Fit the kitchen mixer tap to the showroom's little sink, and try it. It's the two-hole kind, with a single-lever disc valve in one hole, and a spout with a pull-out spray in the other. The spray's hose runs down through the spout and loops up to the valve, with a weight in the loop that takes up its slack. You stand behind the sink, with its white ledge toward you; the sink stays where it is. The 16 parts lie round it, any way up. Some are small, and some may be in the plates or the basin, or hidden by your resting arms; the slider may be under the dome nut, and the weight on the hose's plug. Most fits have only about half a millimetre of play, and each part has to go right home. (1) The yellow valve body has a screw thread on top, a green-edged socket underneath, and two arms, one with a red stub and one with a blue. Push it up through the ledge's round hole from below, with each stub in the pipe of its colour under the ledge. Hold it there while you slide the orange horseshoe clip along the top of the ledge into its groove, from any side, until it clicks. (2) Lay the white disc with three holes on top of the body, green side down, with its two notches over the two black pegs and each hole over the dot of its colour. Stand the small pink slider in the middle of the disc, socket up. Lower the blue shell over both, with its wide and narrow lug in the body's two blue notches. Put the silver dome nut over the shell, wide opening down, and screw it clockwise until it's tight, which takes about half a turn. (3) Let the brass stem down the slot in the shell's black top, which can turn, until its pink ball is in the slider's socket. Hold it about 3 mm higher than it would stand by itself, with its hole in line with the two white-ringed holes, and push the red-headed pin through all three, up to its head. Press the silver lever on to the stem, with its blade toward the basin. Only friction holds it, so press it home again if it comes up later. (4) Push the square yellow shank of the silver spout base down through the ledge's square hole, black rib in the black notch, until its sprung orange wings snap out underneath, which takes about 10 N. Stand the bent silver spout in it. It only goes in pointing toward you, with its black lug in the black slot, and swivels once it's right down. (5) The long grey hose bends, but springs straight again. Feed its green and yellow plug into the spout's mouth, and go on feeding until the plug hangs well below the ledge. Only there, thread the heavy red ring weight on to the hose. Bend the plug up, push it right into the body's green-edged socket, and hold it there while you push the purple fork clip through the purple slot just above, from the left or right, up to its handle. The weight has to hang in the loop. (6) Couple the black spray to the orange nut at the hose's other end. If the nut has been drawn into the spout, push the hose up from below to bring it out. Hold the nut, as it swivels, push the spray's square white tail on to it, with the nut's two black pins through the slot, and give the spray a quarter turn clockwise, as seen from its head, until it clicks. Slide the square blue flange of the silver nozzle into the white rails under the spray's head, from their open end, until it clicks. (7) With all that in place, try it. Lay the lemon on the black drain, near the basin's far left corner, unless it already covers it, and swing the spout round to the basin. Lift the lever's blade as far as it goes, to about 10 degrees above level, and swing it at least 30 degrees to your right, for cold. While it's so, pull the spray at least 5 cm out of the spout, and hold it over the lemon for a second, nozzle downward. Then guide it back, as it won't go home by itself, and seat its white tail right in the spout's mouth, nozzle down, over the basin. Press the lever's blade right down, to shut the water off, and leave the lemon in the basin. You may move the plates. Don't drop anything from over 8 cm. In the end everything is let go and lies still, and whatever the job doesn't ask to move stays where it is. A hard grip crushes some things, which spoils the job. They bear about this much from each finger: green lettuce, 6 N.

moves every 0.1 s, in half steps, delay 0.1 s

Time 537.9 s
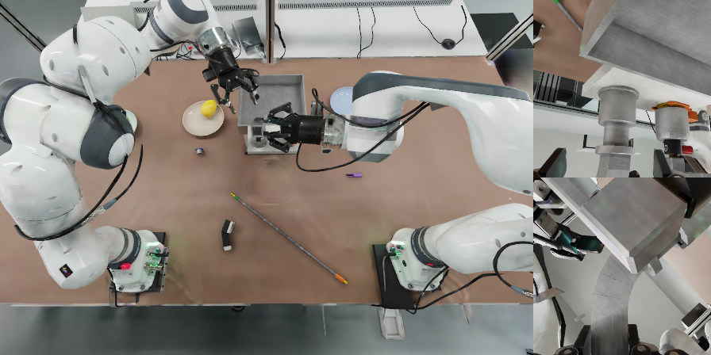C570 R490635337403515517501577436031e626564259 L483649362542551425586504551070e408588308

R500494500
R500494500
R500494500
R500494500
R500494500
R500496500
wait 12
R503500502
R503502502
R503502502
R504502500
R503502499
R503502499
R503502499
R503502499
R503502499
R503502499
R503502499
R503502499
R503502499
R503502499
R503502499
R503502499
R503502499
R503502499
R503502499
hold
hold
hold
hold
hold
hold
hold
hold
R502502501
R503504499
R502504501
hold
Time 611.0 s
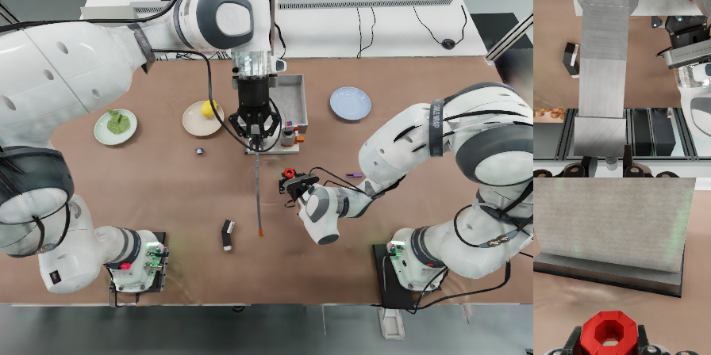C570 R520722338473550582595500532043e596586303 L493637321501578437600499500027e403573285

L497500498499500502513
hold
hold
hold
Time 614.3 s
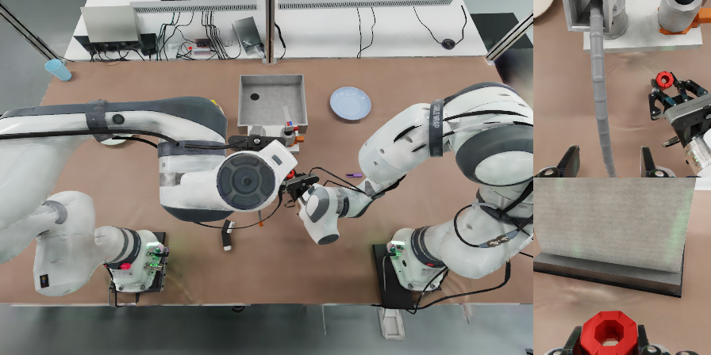C570 R520722338473550582595500532043e596586303 L494649301499594535600503496050e376564262

L490512497520508493500
L489512498516508493500
L491508499511506493500
L491506499509506493500
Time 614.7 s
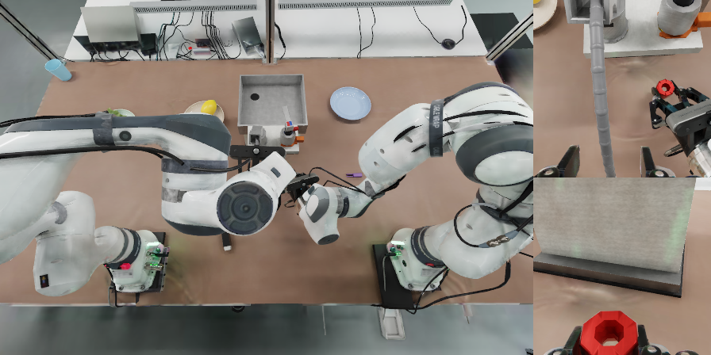C570 R520722338473550582595500532043e596586303 L493652301499591541600503496050e376564261

L493504500509506493500
L493504503509508493500
L495504504509508493500
L495504504508506495500
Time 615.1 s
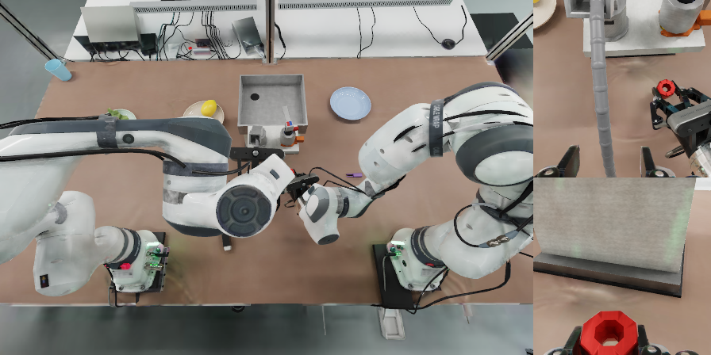C570 R520722338473550582595500532043e596586303 L493654301499591541600502496050e376564261

L495502504508506495500
L495500504508506495500
L497500505508506495500
L498500503508506495500
L498500503506506494500
L499500502506506494500
L499498502506506494500
L499498502506506494500
L499498502508506495500
L499498502508506495460
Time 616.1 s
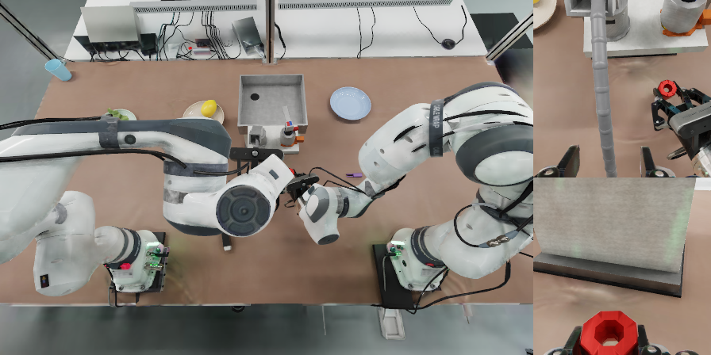C570 R520722338473550582595500532043e596586303 L493655302499591541600503496050e376564261

L499498502508506495460
L499498502506506494460
L499498502506506494467
L496498500506506494482
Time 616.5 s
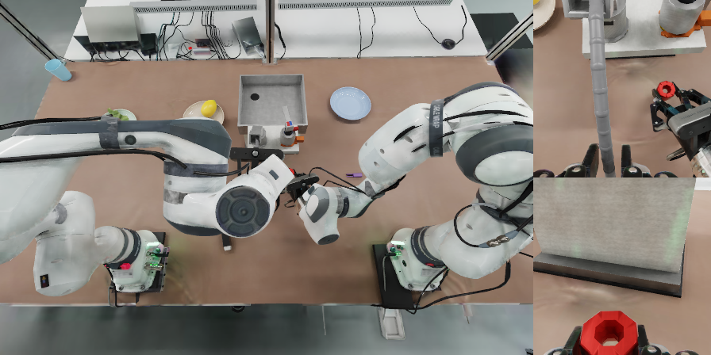C570 R520722338473550582595500532043e596586303 L493655302500591542600502495014e376564261

L496496500505504496491
L494496499505504496491
L494494499505504496491
L494494499505504496491
L494494499505504496491
L494494499505504496491
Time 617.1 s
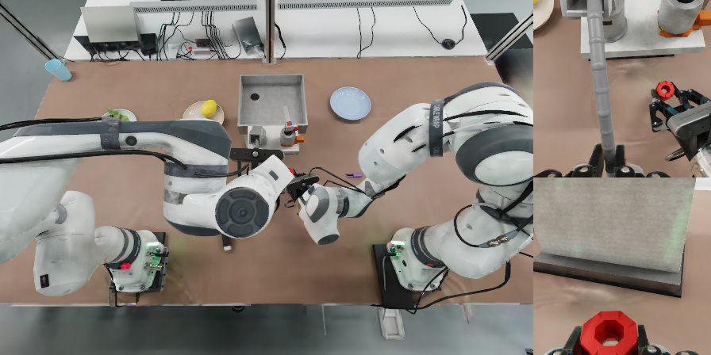C570 R520722338473550582595500532043e596586303 L493655302501591543600502495009e376564261

L494494499505504496491
L492494498
L495494497
L497496498
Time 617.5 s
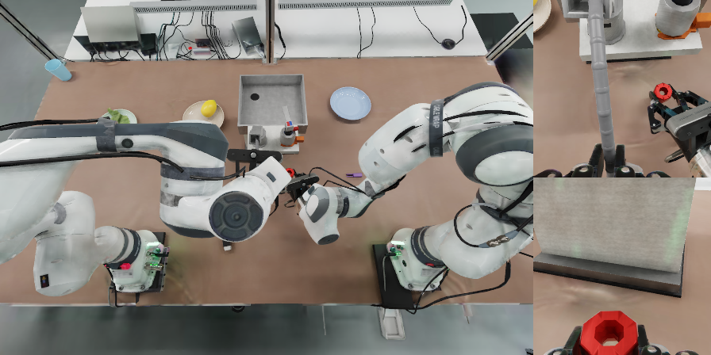C570 R520722338473550582595500532043e596586303 L493655302502590544600500493009e374564261

hold
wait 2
L499494502495500501491
L500490504488500500491
L498480511476500502491
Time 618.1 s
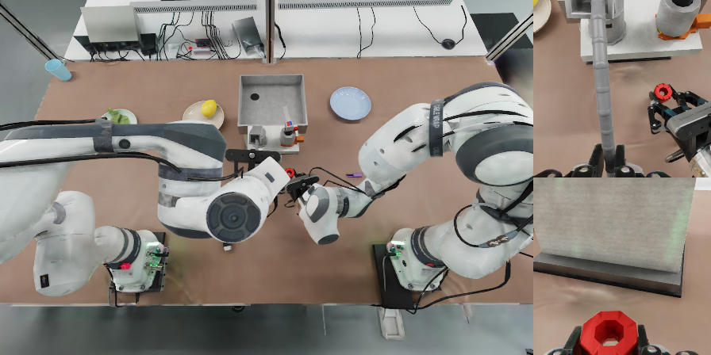C570 R520722338473550582595500532043e596586303 L492655303503590544600500493009e373564261

L497472512463502503491
L500462519456502504491
L501458522453502504491
L500458519452502506491
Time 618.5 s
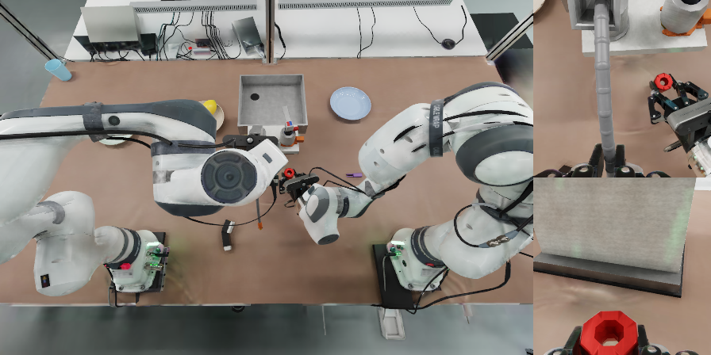C570 R520722338473550582595500532043e596586303 L491652305503595530600499494009e372564262

L502460515451504508491
L506462513449504507491
L512466514449506507491
L520472517449506507491
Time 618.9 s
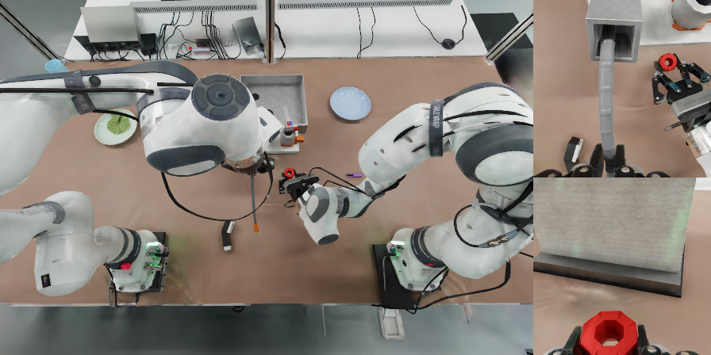C570 R520722338473550582595500532043e596586303 L489645308502600508600498495009e373564264

L524478519449506507491
L526482523449506507491
L527486525450506505491
L527486528450506505491
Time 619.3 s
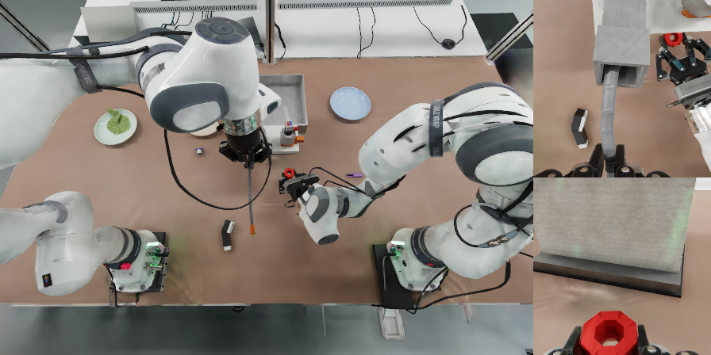C570 R520722338473550582595500532043e596586303 L487642311500599485600499495009e378564268

L527488528450506505491
L526486530451506503491
L527488528454508503491
L529490522464508502491
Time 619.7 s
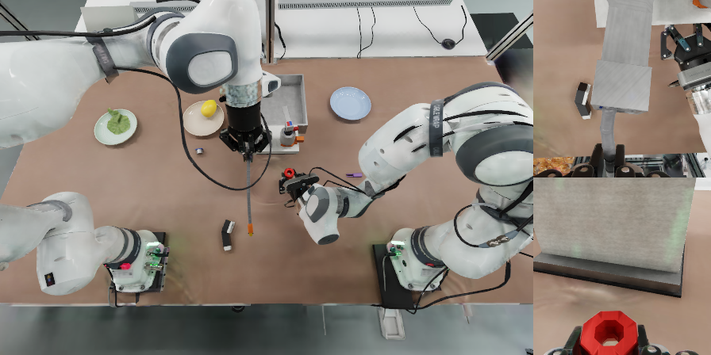C570 R520722338473550582595500532043e596586303 L487640315499593464600500496009e387566273

L527492521469508500491
L526492518471508499491
L525494513477506500491
L524496514478506498491
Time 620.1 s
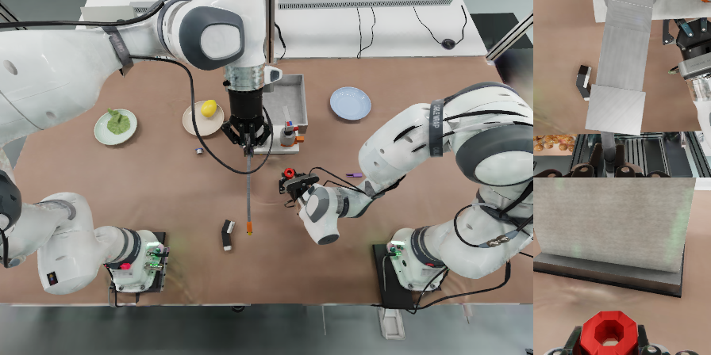C570 R520722338473550582595500532043e596586303 L487639317497588452600501495009e394568278

L523494512478506498491
L523494509479508497491
L522494511480508498491
L521494508483508497491
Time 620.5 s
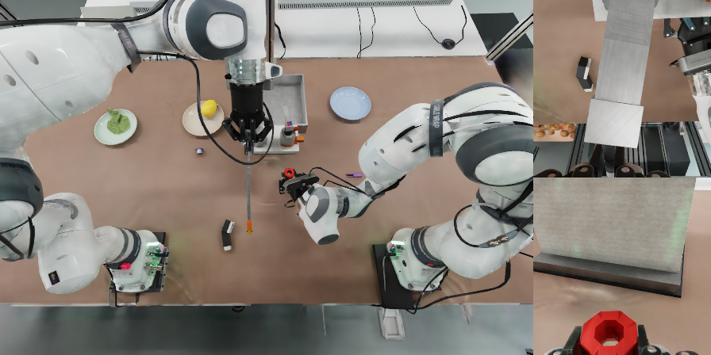C570 R520722338473550582595500532043e596586303 L487638319497584445600501496009e398570281

L521494508483506497491
L520494505486506496491
L520496505486506496491
L519496504488506497491
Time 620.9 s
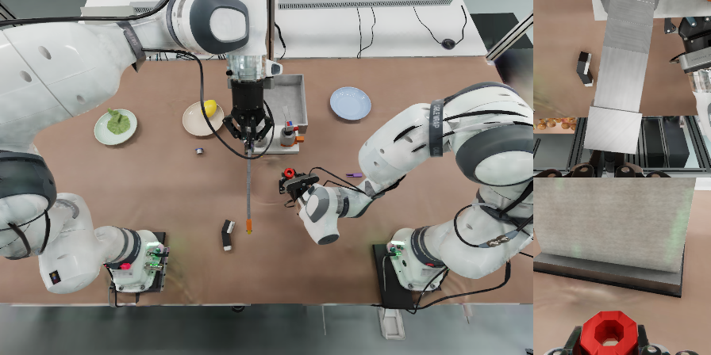C570 R520722338473550582595500532043e596586303 L488638320497581442600501496009e400571283

L520496502489508496491
L520496502489508496491
L520496502489506496491
L520496502490506497491
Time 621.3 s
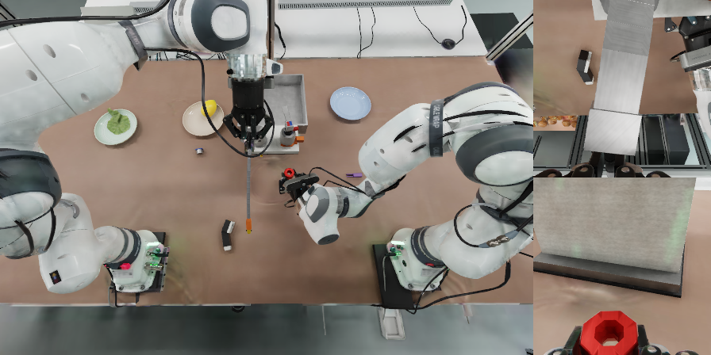C570 R520722338473550582595500532043e596586303 L488638320496581441600501495009e401572283

L520496502490506497491
L519496500490506497491
L519496500490506497491
L519498500491506495491
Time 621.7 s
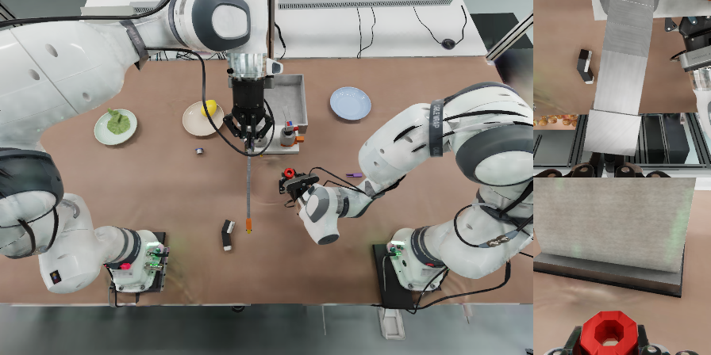C570 R520722338473550582595500532043e596586303 L488638320496580441600502495009e401572284

L519496500491506495491
L519498500491506495491
L519496500491506495491
L519496500491506495491
L519496500491506495491
L519496500491506495491
L519496500491506495491
L518498501492506498491
L515500502496504500491
L511500502
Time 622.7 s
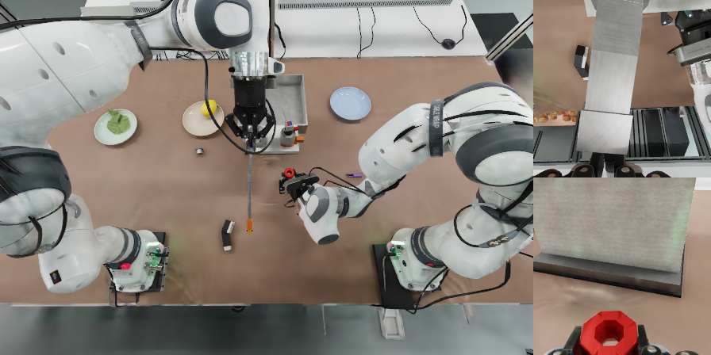C570 R520722338473550582595500532043e596586303 L489637320496578438600500494009e403573285

L506500501
L503496499
L503496499
L501496498
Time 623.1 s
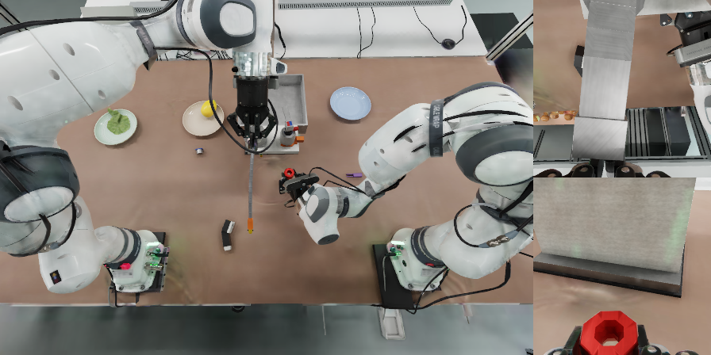C570 R520722338473550582595500532043e596586303 L490638321496578438600500493009e405574286

L502496497
L502496497
L502496497
L502496497
L502496497
L502498497
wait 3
L501498498501500498536
L501498498501500498536
L501500498500500500536
L500500500500500500524
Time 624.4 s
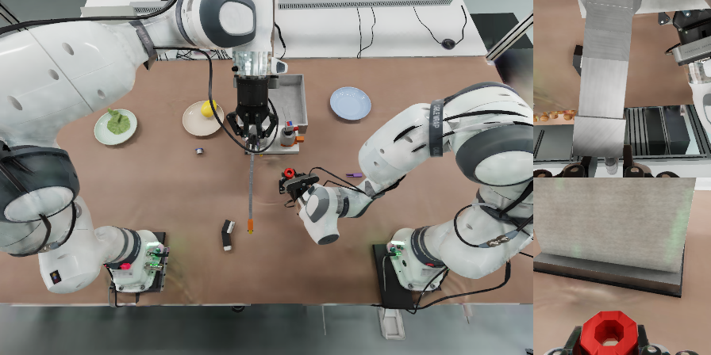C570 R520722338473550582595500532043e596586303 L490637321496578437600500493021e405574286

L498500499500500500513
hold
hold
hold
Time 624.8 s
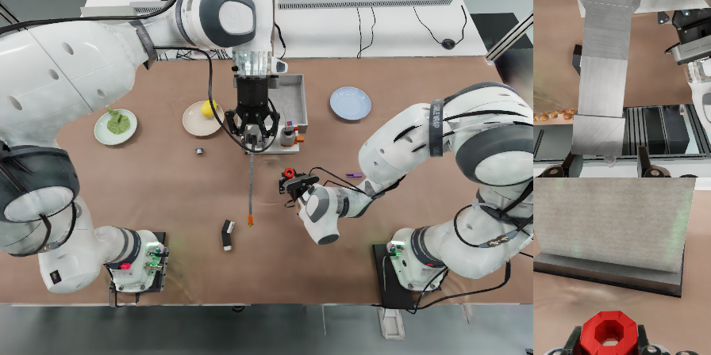C570 R520722338473550582595500532043e596586303 L490637320496578437600499493045e405574286

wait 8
L498498492507502500505
L499496486515502498505
L496488472531506495500
L492482463545506495500
L485482451554506492500
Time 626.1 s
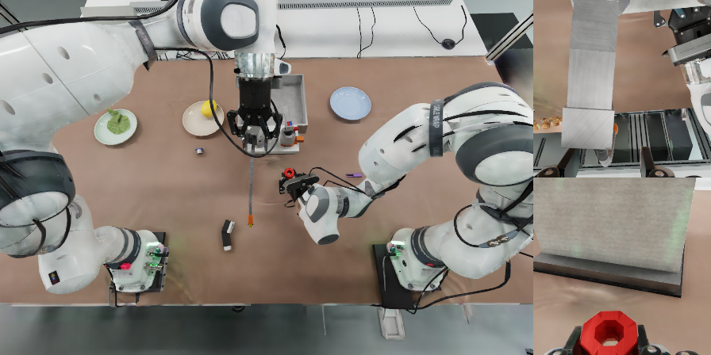C570 R520722338473550582595500532043e596586303 L492637319495582443599499490050e403573283

L481484446556506492500
L478496452556506492500
L476510462554504492500
L477520472548504494500
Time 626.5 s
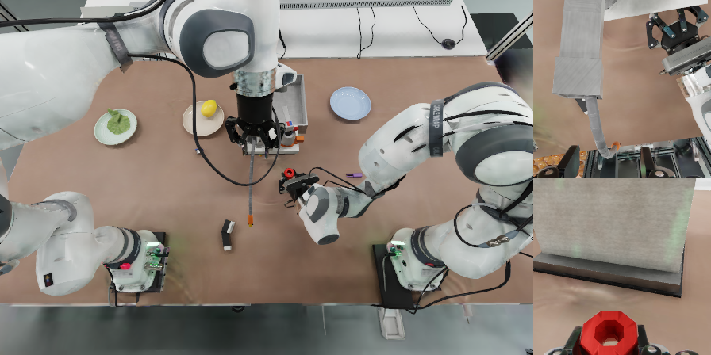C570 R520722338473550582595500532043e596586303 L492634313496594467599499484050e392567274

L480522479542502492500
L483520485536502494500
L486516489532500493500
L486518492526500495500
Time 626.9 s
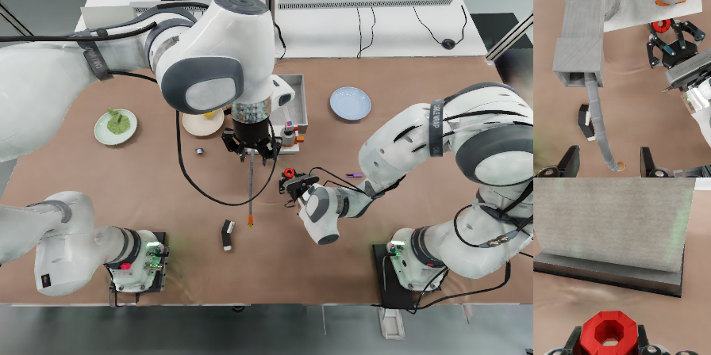C570 R520722338473550582595500532043e596586303 L491636310497599485598500481050e383565269

L488520493522498495500
L491516495516498496500
L493514496512498496500
L494514499511498497500
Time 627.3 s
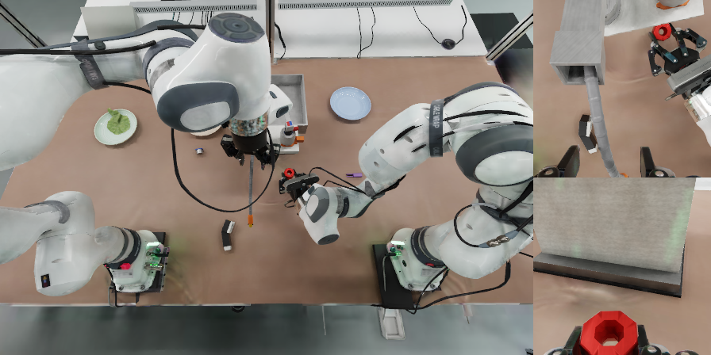C570 R520722338473550582595500532043e596586303 L490640309498600491598500480050e380564268

L494508499511498497500
L494508499511498497500
L497508498512498496500
L497506498510498495500
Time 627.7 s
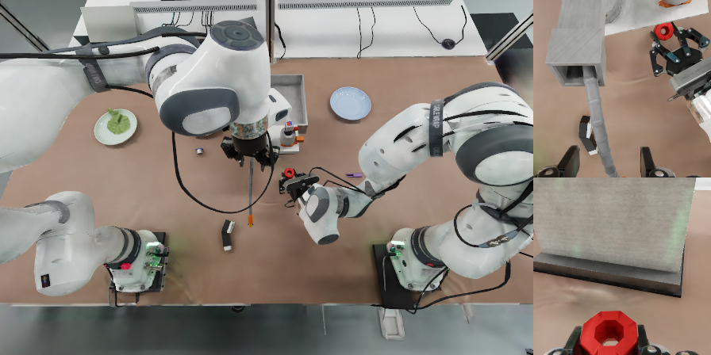C570 R520722338473550582595500532043e596586303 L490642309497600491598501480050e380564268

L495506497509498496500
L495502497509498496500
L495500497509498496500
L497498498509498496500
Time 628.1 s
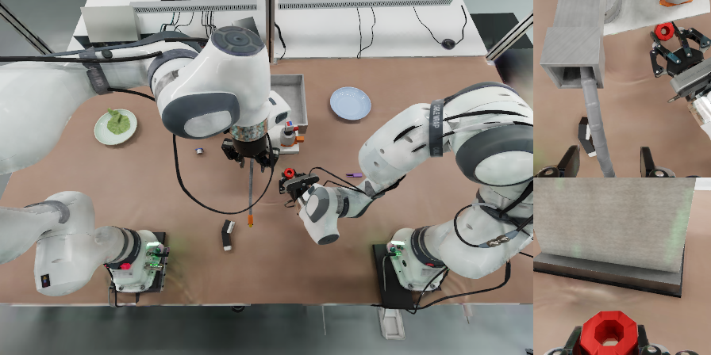C570 R520722338473550582595500532043e596586303 L490643309497600491598501480050e380564268

L497496498509498496500
L497496498509498496500
L497496498509498496500
L497496498509498496500
L495496497509498496500
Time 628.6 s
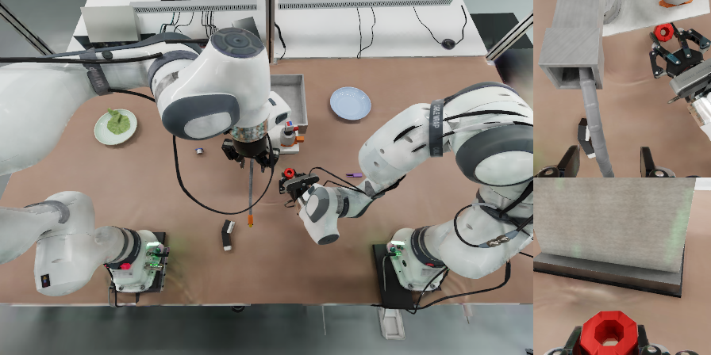C570 R520722338473550582595500532043e596586303 L490644309498600492598500480050e380564268

L495496497507498497500
L494496499
L495498504
L497500505
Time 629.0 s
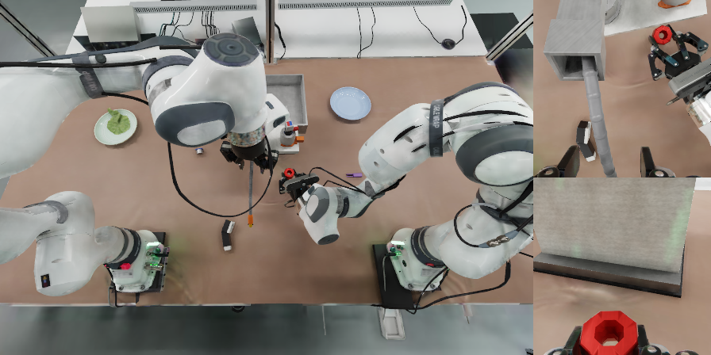C570 R520722338473550582595500532043e596586303 L489643308499600495598500480050e377564267

L499500506
L500502507
L500500507
L500500507
L500500507
L500500507
L500500507
L500500504
L500500504
hold
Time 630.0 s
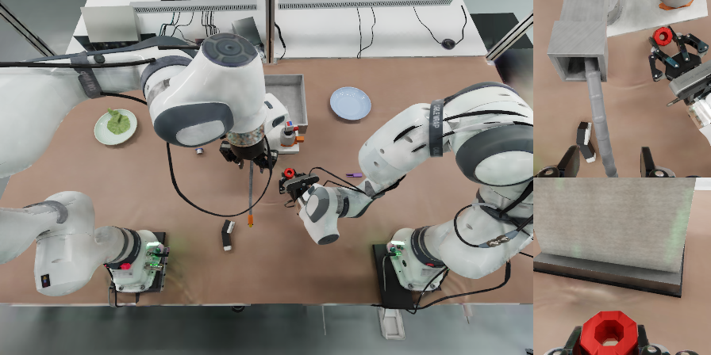C570 R520722338473550582595500532043e596586303 L489643309500600495598500480050e377564267

hold
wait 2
L502500501500500500460
L502500501500500500460
L500500500500500500460
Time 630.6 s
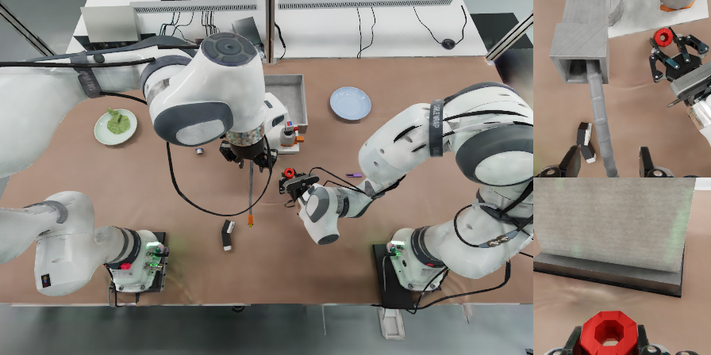C570 R520722338473550582595500532043e596586303 L489643309500600496598500481041e377564267

L500500500500500500467
L500500500500500500482
L501500498500500500491
L500500500500500500491
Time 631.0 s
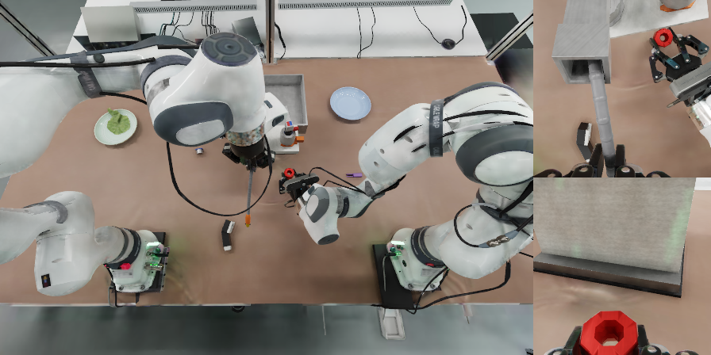C570 R520722338473550582595500532043e596586303 L489643309500600496598500481009e377564267

L500500500500500500491
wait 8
L501496503495500501491
L500492504489500503491
L498482511475500506491
L497472512463502508491
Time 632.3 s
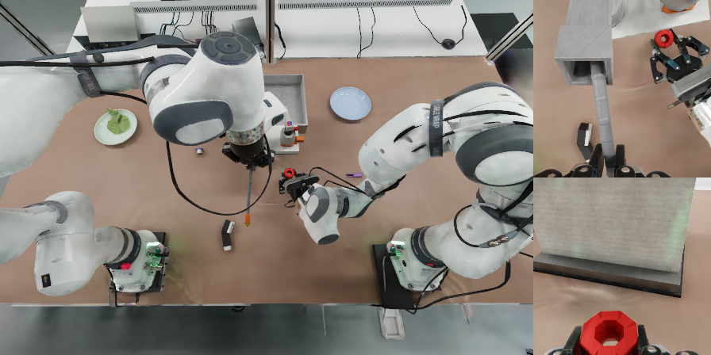C570 R520722338473550582595500532043e596586303 L488643310499600495598500481009e377564267

L503464518453504509491
L513464524451504508491
L520474528451504508491
L524482531451506508491
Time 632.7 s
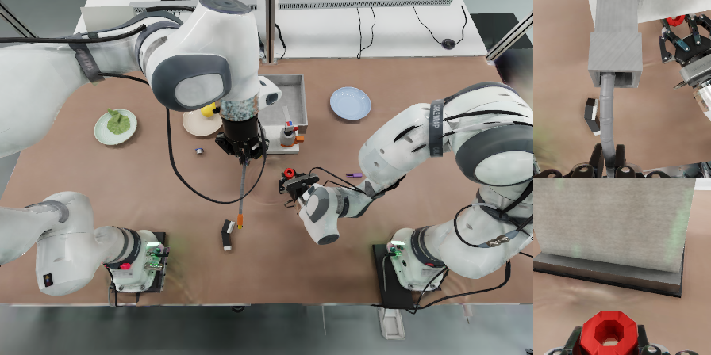C570 R520722338473550582595500532043e596586303 L484638312496597476599500483009e382565270

L525492532453506509491
L524496533456508507491
L527498525467508504491
L524496522473508502491
